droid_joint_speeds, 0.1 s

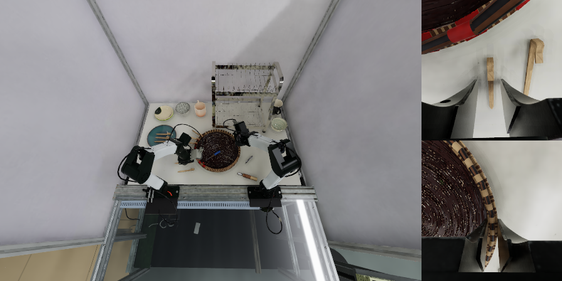R joints 25 94 51 -16 8 10, 326 -174 46, 52 9 -85, 21 -98 3, 14. L joints -28 87 42 -37 14 57, 201 188 18, 0 -27 -96, -100 -7 2, 34. Camera -190 -4 979, 50 2 -87, 1 -100 -2

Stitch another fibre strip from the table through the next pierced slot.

[0.00, 0.00, 0.00, 0.00, 0.00, 0.00, 1.00, -0.01, 0.00, 0.01, 0.01, 0.00, -0.01, 0.62]
